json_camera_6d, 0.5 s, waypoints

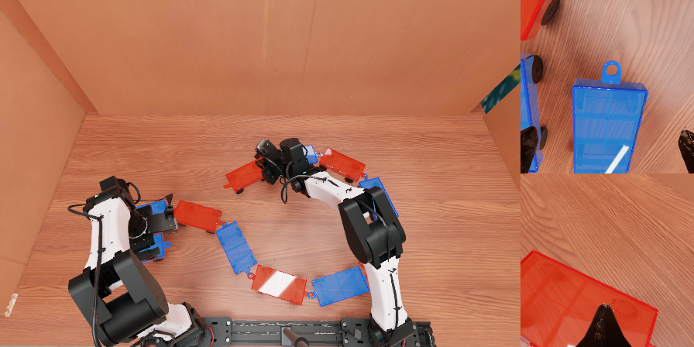R -6 -33 947, -68 -15 72, 56 -74 38, 0. L -317 193 804, 4 52 85, 35 79 -50, 97. Camera 890, -2 -48 -88
{"right": {"position": [-0.006, -0.033, 0.947], "rotation": [-0.471, -0.662, -0.583, 0.559, -0.735, 0.383], "gripper": 0.000}, "left": {"position": [-0.317, 0.193, 0.804], "rotation": [0.936, -0.317, 0.154, 0.350, 0.792, -0.500], "gripper": 0.097}}

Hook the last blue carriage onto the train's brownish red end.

{"right": {"position": [-0.005, -0.035, 0.944], "rotation": [-0.464, -0.663, -0.588, 0.561, -0.734, 0.384], "gripper": 0.000}, "left": {"position": [-0.334, 0.207, 0.801], "rotation": [0.956, -0.252, 0.153, 0.295, 0.822, -0.487], "gripper": 0.098}}
